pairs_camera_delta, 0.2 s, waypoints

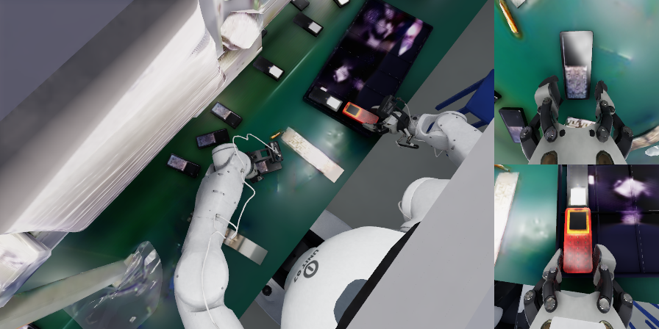R 450 -170 959, -64 -28 72, 55 -82 17, 55. L 38 15 943, 37 6 93, 30 94 -19, 64. Camera 952, 0 -20 -98

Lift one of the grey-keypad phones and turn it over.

R: position x=+1 y=+1 z=+10 rotation rx=+0.0 ry=+0.1 rz=+0.0 grip=-20 | L: position x=+0 y=+2 z=+8 rotation rx=+0.0 ry=+0.0 rz=-0.1 grip=-3
